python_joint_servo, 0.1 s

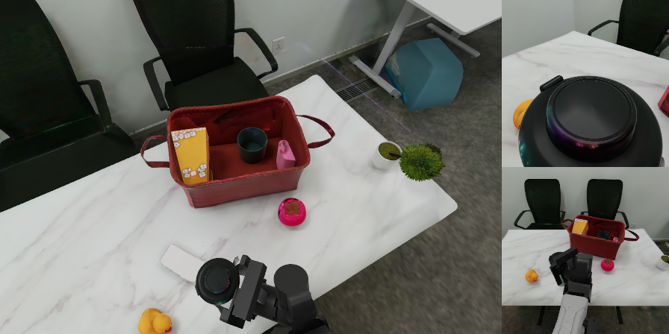R joints -31 40 19 -9 -48 -23, 248 -14 118, 88 34 -33, 36 -93 0, 68. Camera 158 5 775, 33 -39 -86, -76 -65 0
arm.servo_j([-0.537, 0.698, 0.329, -0.155, -0.839, -0.403])
arm.gripper.move(0.068)

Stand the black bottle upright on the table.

arm.servo_j([-0.530, 0.714, 0.296, -0.085, -0.796, -0.418])
arm.gripper.move(0.029)
